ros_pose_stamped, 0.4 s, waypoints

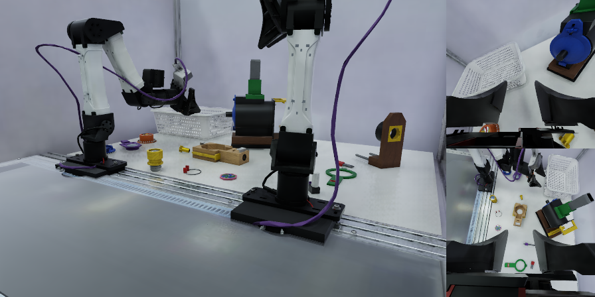R 273 -116 367, 0 88 -48, 99 6 12, 60. L 409 243 157, 97 -26 -3, -26 -91 -32, 66. Camera -598 -497 284, 83 50 -23, 51 -86 0
right_pose: {position: {x: 0.2732, y: -0.1155, z: 0.3668}, orientation: {x: -0.567, y: -0.648, z: -0.383, w: 0.336}}
right_gripper: {position: 0.0598}
left_pose: {position: {x: 0.4093, y: 0.2434, z: 0.1568}, orientation: {x: -0.688, y: 0.208, z: -0.695, w: 0.022}}
left_gripper: {position: 0.0662}

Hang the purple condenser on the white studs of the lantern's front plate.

right_pose: {position: {x: 0.2732, y: -0.1154, z: 0.3671}, orientation: {x: -0.567, y: -0.648, z: -0.383, w: 0.336}}
right_gripper: {position: 0.0603}
left_pose: {position: {x: 0.3789, y: 0.2825, z: 0.1516}, orientation: {x: -0.768, y: -0.008, z: -0.635, w: 0.082}}
left_gripper: {position: 0.0739}
